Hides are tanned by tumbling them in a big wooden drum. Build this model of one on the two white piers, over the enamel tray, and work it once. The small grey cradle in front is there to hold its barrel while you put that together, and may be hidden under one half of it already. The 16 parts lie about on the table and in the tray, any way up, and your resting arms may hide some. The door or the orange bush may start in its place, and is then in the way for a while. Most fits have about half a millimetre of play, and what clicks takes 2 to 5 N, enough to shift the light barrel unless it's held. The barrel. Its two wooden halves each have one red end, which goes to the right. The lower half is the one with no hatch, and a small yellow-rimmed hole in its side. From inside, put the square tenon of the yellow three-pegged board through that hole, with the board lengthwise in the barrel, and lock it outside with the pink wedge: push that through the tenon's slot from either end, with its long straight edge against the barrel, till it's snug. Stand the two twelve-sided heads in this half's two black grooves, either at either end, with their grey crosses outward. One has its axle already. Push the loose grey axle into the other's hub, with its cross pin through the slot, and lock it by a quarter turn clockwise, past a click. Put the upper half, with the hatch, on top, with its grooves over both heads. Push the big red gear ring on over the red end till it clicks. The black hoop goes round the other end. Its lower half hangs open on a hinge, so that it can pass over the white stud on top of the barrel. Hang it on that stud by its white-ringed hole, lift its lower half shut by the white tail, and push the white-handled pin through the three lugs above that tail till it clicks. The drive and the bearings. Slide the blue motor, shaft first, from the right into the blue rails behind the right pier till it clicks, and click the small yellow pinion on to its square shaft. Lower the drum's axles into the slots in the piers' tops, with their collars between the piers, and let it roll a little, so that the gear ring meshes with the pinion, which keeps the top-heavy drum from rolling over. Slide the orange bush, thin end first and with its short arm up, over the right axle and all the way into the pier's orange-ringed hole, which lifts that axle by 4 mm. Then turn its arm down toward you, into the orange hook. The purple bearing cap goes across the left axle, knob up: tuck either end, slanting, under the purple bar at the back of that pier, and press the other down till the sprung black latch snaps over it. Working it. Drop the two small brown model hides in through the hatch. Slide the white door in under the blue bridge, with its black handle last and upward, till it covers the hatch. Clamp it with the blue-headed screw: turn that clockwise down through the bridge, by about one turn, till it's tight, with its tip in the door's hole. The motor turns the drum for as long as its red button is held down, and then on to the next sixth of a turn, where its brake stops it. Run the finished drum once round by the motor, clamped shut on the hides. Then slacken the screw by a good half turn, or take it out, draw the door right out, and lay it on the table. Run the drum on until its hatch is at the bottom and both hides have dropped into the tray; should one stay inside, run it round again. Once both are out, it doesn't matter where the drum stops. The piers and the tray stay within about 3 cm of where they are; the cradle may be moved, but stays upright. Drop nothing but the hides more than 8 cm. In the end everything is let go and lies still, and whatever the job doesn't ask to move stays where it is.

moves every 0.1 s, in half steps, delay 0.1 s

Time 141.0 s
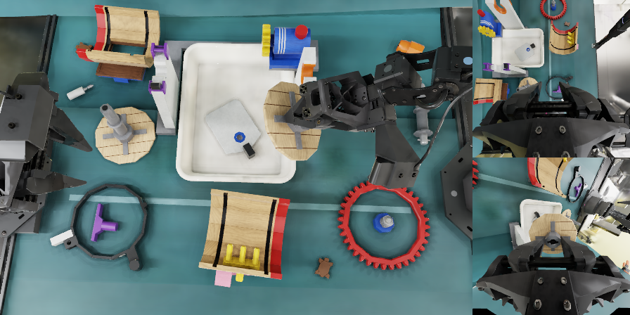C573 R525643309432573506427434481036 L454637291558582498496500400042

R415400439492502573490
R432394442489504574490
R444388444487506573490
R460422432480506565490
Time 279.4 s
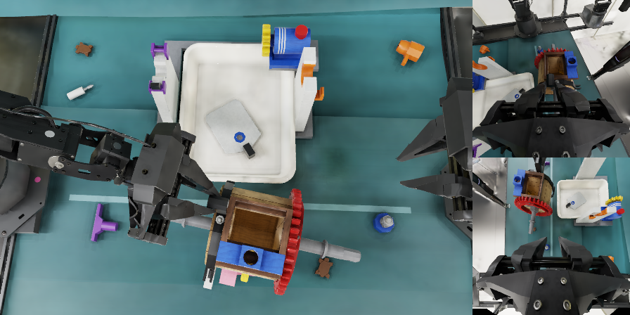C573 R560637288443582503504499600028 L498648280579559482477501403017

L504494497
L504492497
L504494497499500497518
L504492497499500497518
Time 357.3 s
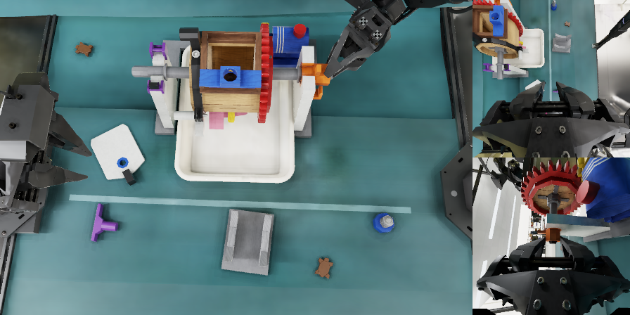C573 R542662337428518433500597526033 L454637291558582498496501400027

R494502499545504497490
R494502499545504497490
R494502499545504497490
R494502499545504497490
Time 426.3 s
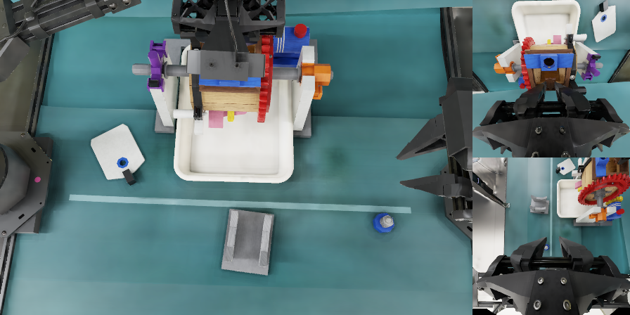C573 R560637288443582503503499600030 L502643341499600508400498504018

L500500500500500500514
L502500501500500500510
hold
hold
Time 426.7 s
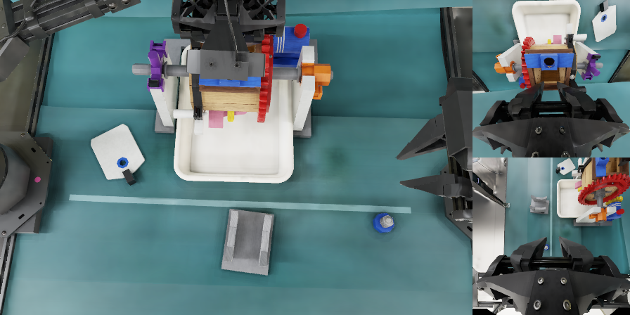C573 R560637288443582503503499600030 L502643341499600508400499504030

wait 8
L498504499
L498504499
hold
hold
hold
hold
hold
hold
L499472497500498500500
L499442493500496500500
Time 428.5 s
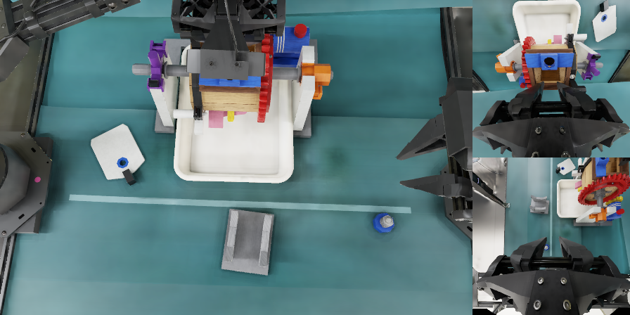C573 R560637288443582503503499600030 L502642341499600508400499504030

L496442482500472496500
L492464473498450495500
L490480469499440493500
L484484466500440491500
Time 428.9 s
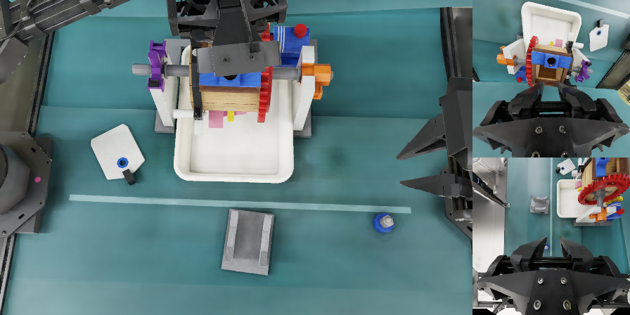C573 R560637288443582503503499600030 L501636338498600507402499482030

L482490467499440493500
L482494467499438493500
L482494467499438493500
L481496469499438493500
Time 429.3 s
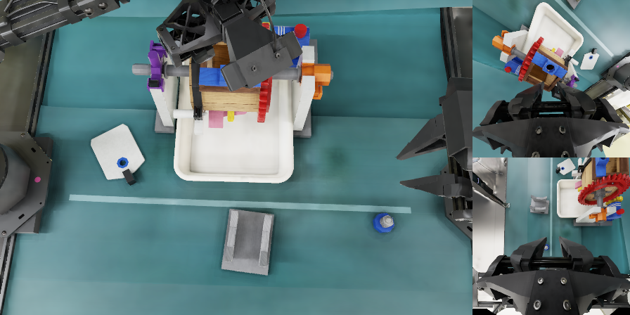C573 R560637288443582503503499600030 L498636333498600507417502444030

L481498469498440495500
L481498469498438495500
L481500469498438495500
L480500471499438493500
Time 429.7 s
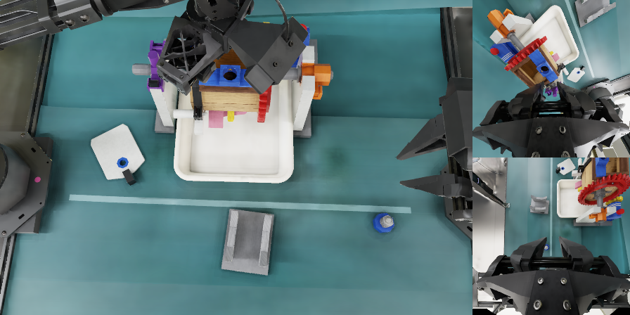C573 R560637288443582503503499600030 L495636327498600506447504415030

L479502472499438493500
L479502472499438493500
L479502472498438495500
L479504472498438495500
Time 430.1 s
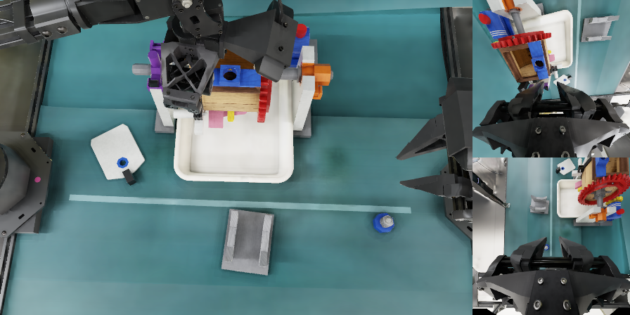C573 R560637288443582503503499600030 L491637322499600505486505401030

L478512474498438495500
L478520474498438495500
L477532476498438495500
L476542478499438497500
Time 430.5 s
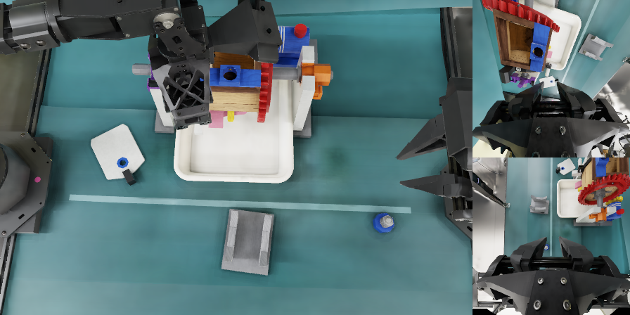C573 R560637288443582503503499600030 L487640317500600503528503404030

L474550477499440497500
L472554476499438497500
L470554476500438496500
L468556480499438497500
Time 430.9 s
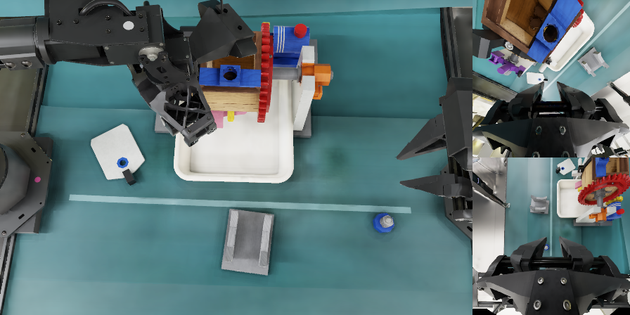C573 R560637288443582503503499600030 L482648313500600503564502423030

L465556481499438497500
L462556481499438497500
L459556480499438497500
L456558480498438499500
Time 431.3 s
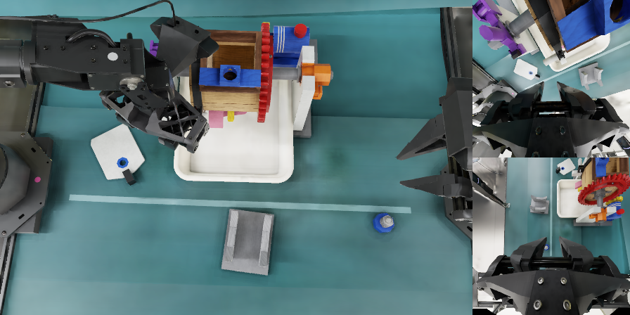C573 R560637288443582503503499600030 L475658309501600502590500456030

L452560480498440499500
L449560481498438499500
L446558482497438501500
L443560482499438502500
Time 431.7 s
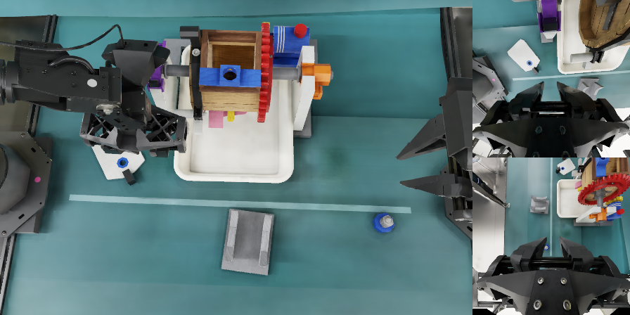C573 R560637288443582503503499600030 L467667306502600501600498496030

L441560483499438502500
L438562484499438502500
L447572489498450504500
L454582493500462504500
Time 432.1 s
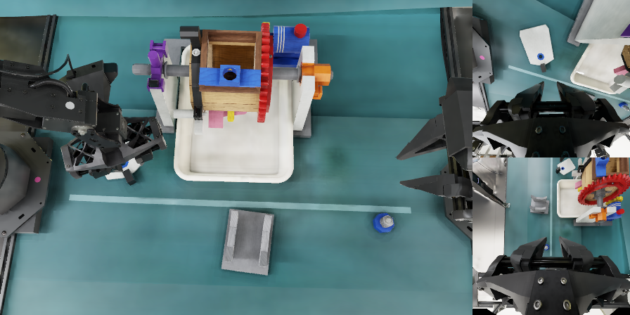C573 R560637288443582503503499600030 L457677303503600500593497536030

L471560495500480504500
L483534498500494504500
L488518500
L491514500501500507500
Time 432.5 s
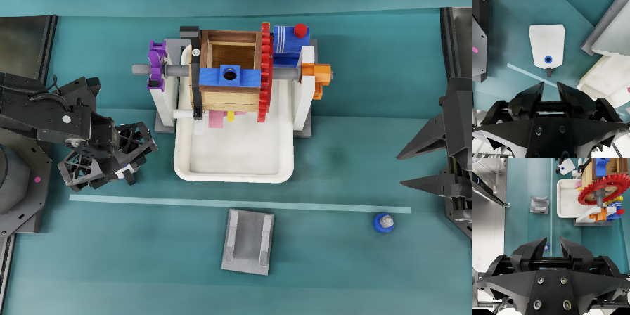C573 R560637288443582503503499600030 L453684302504600500588497548030

L493512501501500507500
L495512502
L496508503
L497504501
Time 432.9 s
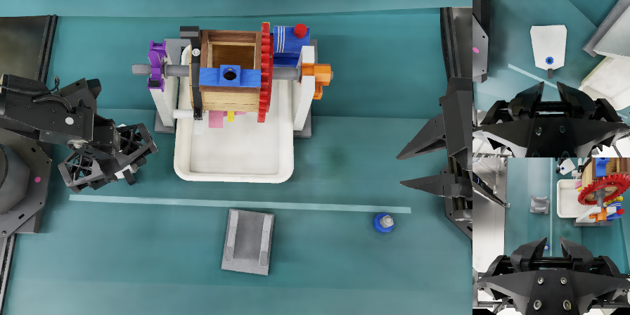C573 R560637288443582503503499600030 L453685302502600500588498548030

hold
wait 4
L499518502
L499532502
L499538502
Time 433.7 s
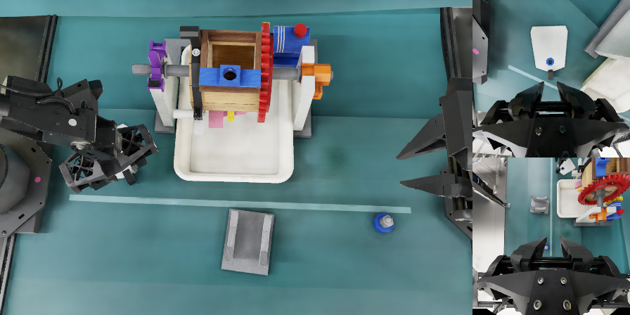C573 R560637288443582503503499600030 L453687302500600501588499547030

L499534502499498502500
L496524503
L497520501
L496520500
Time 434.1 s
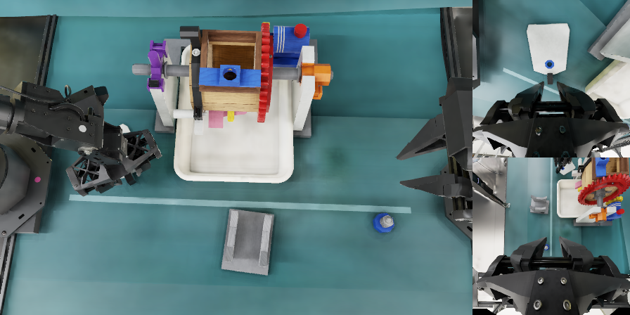C573 R560637288443582503503499600030 L453692302500600501588500547030

L497520501
L495520502
L496518500
L496516500
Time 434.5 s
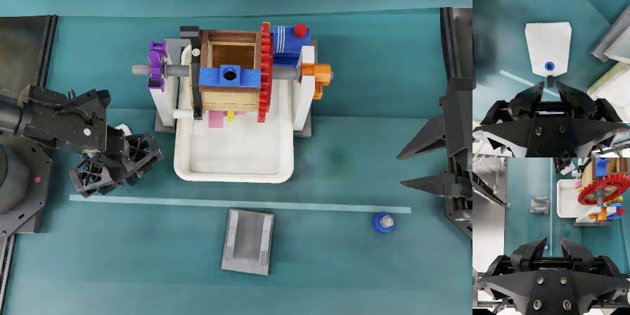C573 R560637288443582503503499600030 L453695302500600501588500547030

L496510503
L495506502
L495504502
L495504502
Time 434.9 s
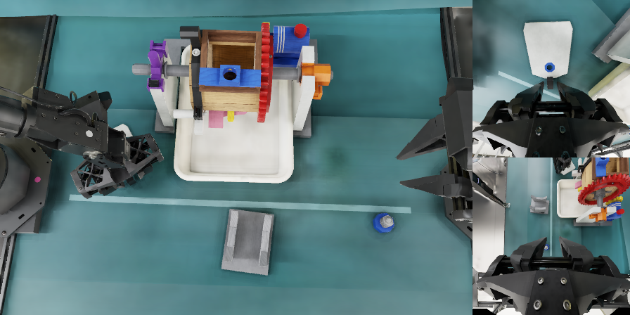C573 R560637288443582503503499600030 L453696302500600501588500547030

L497502501
L496502500
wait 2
L499500502500498500476
L501500503500498500476
L501500503500498500487
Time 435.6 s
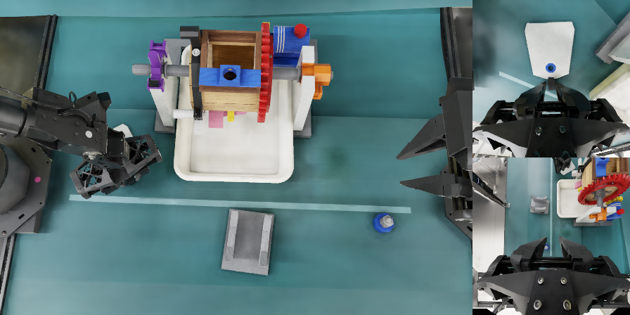C573 R560637288443582503503499600030 L452697302500600500588500548017

L499500502500498500493
L502500501500500500493
L502500501500500500493
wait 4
L500472500
L502444501
L518404501
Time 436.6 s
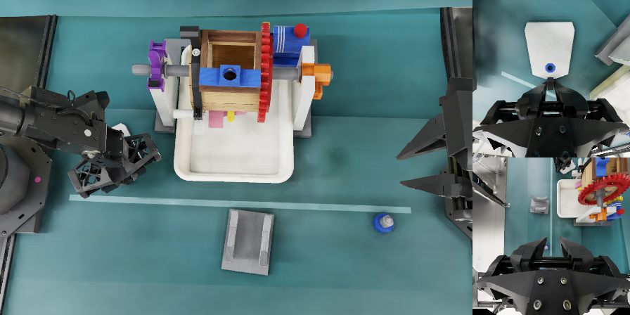C573 R560637288443582503503499600030 L451695302498600500588501548014

L531376501
L531360501
L525352500
L512348500
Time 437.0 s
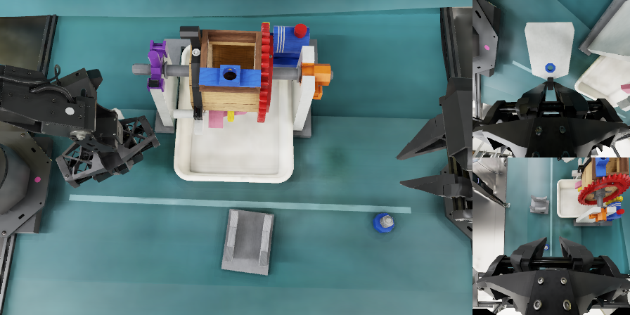C573 R560637288443582503503499600030 L454675302498600500587502548014

L501348498
L510356494501508494490
L524362490503514495490
L571400482504528497490
